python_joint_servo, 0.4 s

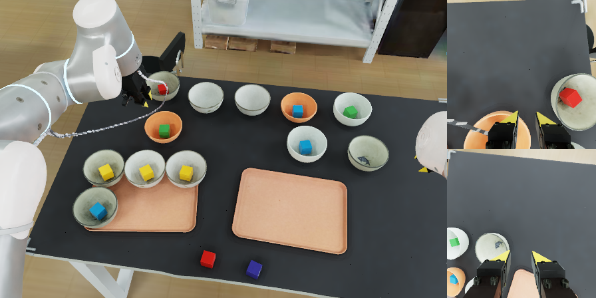R joints 70 -40 -80 112 3 44 69, 648 -433 177, 25 6 -97, -93 -25 -26, 25. L joints -21 -64 53 63 -10 39 -68, 829 319 100, 22 -4 -97, 96 -15 22, 25. Camera 89 -15 940, 57 7 -82, 13 -99 0
right.servo_j([1.228, -0.704, -1.396, 1.947, 0.049, 0.769, 1.197])
right.gripper.move(0.025)
left.servo_j([-0.375, -1.117, 0.928, 1.099, -0.181, 0.684, -1.189])
left.gripper.move(0.025)

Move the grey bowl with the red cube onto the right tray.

left.servo_j([-0.260, -1.242, 0.922, 0.816, -0.222, 0.579, -1.190])
